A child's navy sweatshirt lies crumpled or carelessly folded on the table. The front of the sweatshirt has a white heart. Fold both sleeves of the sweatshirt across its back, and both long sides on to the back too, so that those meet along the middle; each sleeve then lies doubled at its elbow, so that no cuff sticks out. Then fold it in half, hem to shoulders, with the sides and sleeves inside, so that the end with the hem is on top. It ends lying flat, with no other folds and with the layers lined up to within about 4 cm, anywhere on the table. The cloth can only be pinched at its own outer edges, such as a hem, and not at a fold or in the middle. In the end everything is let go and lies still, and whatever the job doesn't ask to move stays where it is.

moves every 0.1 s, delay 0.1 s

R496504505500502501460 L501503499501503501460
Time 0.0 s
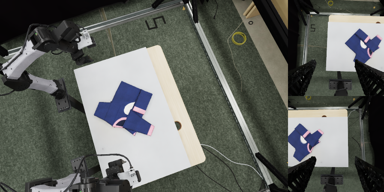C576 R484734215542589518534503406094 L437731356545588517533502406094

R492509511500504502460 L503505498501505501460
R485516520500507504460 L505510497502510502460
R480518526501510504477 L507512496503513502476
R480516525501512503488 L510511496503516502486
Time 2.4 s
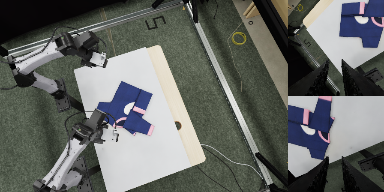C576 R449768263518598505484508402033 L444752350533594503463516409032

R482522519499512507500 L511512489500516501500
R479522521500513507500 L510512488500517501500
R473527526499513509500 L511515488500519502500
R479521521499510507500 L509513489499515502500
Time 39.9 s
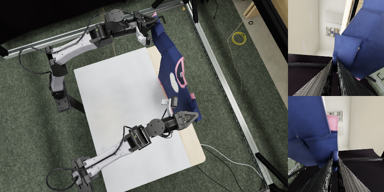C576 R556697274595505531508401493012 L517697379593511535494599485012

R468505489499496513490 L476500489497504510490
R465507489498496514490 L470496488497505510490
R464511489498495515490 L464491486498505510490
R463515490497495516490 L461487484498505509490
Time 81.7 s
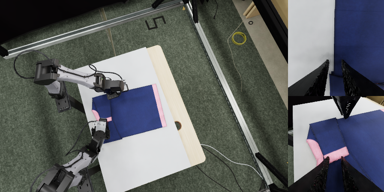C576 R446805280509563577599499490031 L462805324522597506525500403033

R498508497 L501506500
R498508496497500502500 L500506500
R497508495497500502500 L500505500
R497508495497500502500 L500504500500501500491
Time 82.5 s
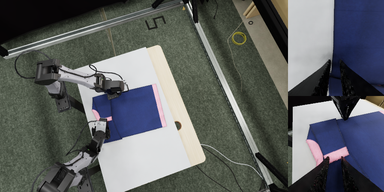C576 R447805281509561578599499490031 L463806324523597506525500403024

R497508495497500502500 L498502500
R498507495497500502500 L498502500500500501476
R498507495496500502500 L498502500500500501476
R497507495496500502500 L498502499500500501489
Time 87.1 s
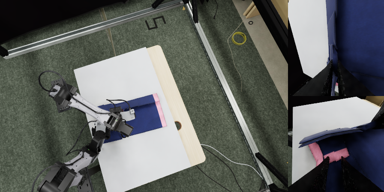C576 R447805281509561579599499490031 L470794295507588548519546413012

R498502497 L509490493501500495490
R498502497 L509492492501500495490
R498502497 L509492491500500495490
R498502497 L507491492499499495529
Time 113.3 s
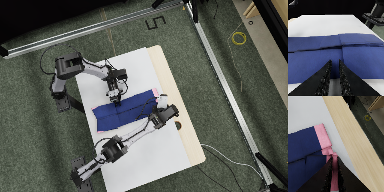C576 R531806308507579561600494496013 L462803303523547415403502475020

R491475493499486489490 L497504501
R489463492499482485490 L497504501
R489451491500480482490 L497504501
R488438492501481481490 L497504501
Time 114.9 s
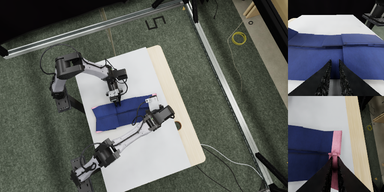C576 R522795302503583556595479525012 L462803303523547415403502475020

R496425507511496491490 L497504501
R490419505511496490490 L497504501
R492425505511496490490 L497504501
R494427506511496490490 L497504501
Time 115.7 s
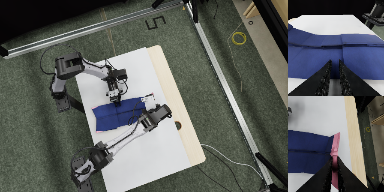C576 R517783301504583556594477527012 L462803303523547415403502475020

R494437504511498491490 L497504501
R485438500510498490490 L497504501
R474430497511498487490 L497504501
R479426500513498485490 L497504501
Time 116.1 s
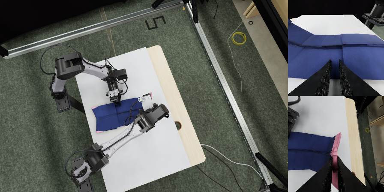C576 R513780300504583555593477528012 L462803303523547415403502475020

R491424507515498485490 L497504501
R492423507516498483490 L497504501
R492436505513499486490 L497504501
R479432501513498483490 L497504502
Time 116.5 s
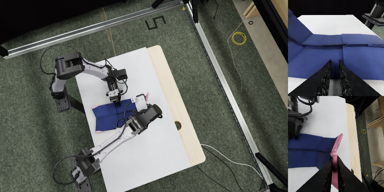C576 R507773298508582556592472528012 L462803303523547415403502475020

R473424502516498480490 L497504501
R479427502516498482490 L497504501
R480423503517498480490 L497504501
R492432505516499482490 L497504502
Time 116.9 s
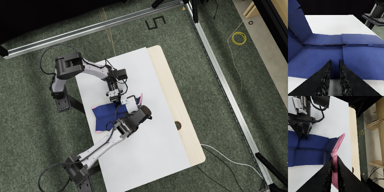C576 R498766296515580558588463529012 L462803303523547415403502475020

R480439500515499482490 L497504502
R472438499516499480490 L497504502
R464436497517499478490 L497504502
R475433501517499479490 L497504502
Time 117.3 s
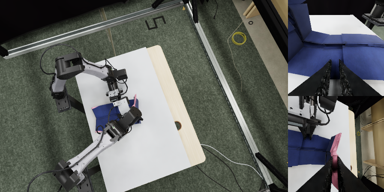C576 R487765293520579558584456531012 L462803303523547415403502475020

R478435502519499478490 L497503502
R476443500518500479490 L497502502
R466450495517499479490 L497502502
R476445500518499481490 L497502502
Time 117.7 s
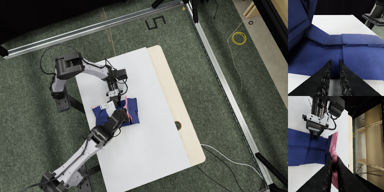C576 R478763291527575560579446531012 L462803303523547415403502475020

R479446500519500480490 L497500503
R478452500520501480490 L497498503
R467461497519500480490 L497496503
R477456500519500483490 L497495503
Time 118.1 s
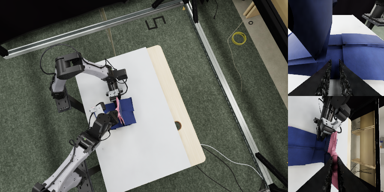C576 R467763288534570563571437532012 L462803303523547415403502475020

R482455501520502484490 L496493506
R481460501521502485490 L495491508
R472469498520501485490 L495489511
R480464500520501488490 L495489511
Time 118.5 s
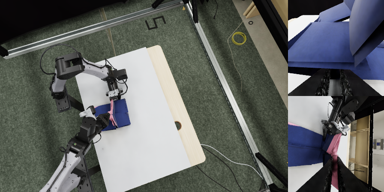C576 R457767286540565565563429533012 L462803303523547414403502476020

R486465502521503491490 L495488515
R486469504521504493490 L495487520
R478478501520503494490 L497485524
R483473504520502496490 L500485522
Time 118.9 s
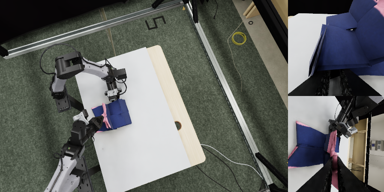C576 R448772283543562566557425533012 L459802304520548414403499477020

R488475505521503497490 L501484522501499497500
R489479507521504498490 L502482523500500496500
R483488506520502499490 L502481526500499495500
R487481508520502500490 L504481523499499495500
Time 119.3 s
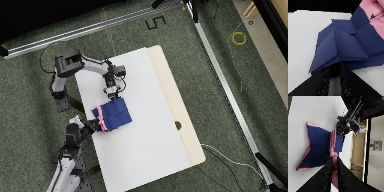C576 R441780280545560566555423533012 L457802308519550415403497477020

R491481510520503500490 L504480521499499495500
R492484512519503501490 L505479519498499494500
R491490511517502502490 L506478519498499494500
R492490510516501503490 L506478518498499494500
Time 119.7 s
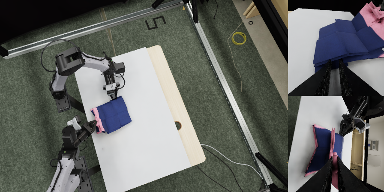C576 R438785279547556568553420529012 L456802313518551416403496477020

R492490509514501504490 L507478516498499494500
R492490508512500504490 L507478513498499494500
R492492506510499504490 L507478512497498494500
R492494504509499504490 L508478513497498494500
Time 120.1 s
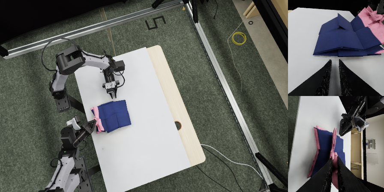C576 R436787280549551570552418524012 L455802315517551416403496478020

R492496504508499505490 L509478513497497493500
R492498504507498505490 L509478513497497493500
R492499503506498505490 L509478512497498493500
R492500501505498505490 L509478512497498494500
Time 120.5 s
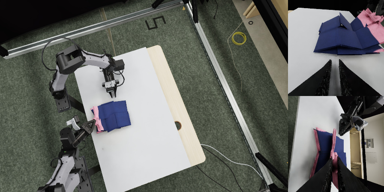C576 R436787281550548572552417520012 L454802316517551416403496478020

R493499500503498504529 L510478511498498494500
R494499500502498504529 L510479510498497494500
R495496501503498504522 L509479509498497494500
R494484508508498505500 L510479509497497494500
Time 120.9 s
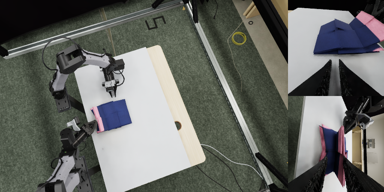C576 R435792279550552570552418524040 L454802317517551416402496478020

R494479512510498505500 L510478509497497494500
R494478512511498505500 L509480507497497494500
R495478512510498504500 L507483503497498495500
R496480511509498503500 L504486500498499496500
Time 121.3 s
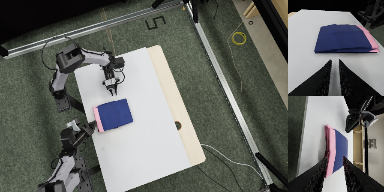C576 R434792278549552570553419523040 L456800319519550416403498477020

R497485509507499502500 L504488499499499496500
R499490508505500501500 L504490500500499496500
R500491507504500501500 L503494500
R500492506503500500500
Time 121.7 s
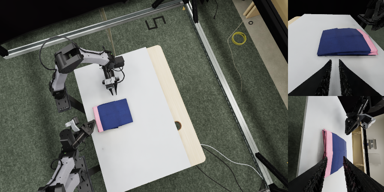C576 R433790280546550573555419521040 L456797319521548415403500476020

R500494504 L500502500
R500497502 L500503500
L500503500
L500503500
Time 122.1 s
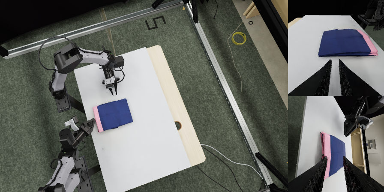C576 R433788281546548574555419519040 L457796319522548415403501476020

L500503500
L500503500
L500503500
L500503500
L499502500
L499502500
R498498496 L497496506
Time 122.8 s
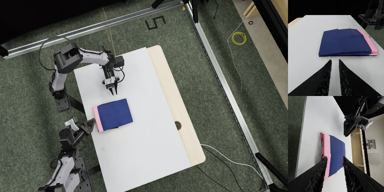C576 R433788281546548575555419519040 L457796319522548415403502476020

R496496492 L496490511
R493486485 L493475524
R491481478 L490462534500500502500
R495470476496503500500 L486457535502496504540
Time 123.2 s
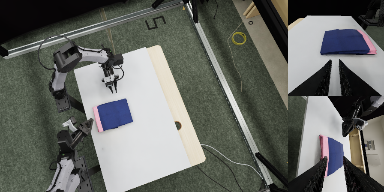C576 R431783281544545578555418517040 L457793324525548416404502473020

R502465476494506501500 L480458528502493507540
R512474472492511503540 L477463517502488510540
R519486468490514505540 L480467512503484512535
R526502462490518508534 L480473509503479515525
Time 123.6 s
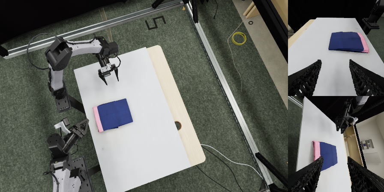C576 R429765277544541580559420509070 L454781334534550420407503462077

R531507459492520511515 L483479510503477516508
R534507458494523513508 L487483514504475515500
R533504459496523515500 L490485517505474514500
R529502462497523516500 L491485518505474513500
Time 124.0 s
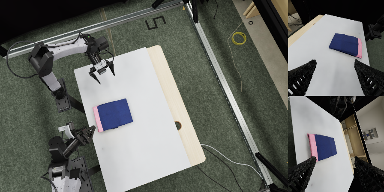C576 R438761267553547570568427498094 L449772335544557431418494443093

R527503462498522517500 L492485519506473513500
R525504463499520518500 L492485520506473513500
R524504463499520518500 L491485521506472513500
R521504465499519519500 L491485522506472513500
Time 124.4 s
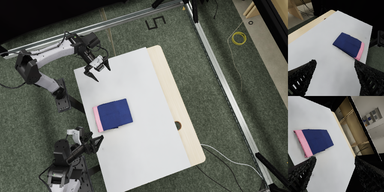C576 R448757256562553558575438477094 L446765338554564446436489424093

R519502467500518519500 L490485523506472513500
R518503468500517520500 L490485523506471513500
R517504469500516520500 L490483524507471512500
R515505471500515521500 L491480525508471511500
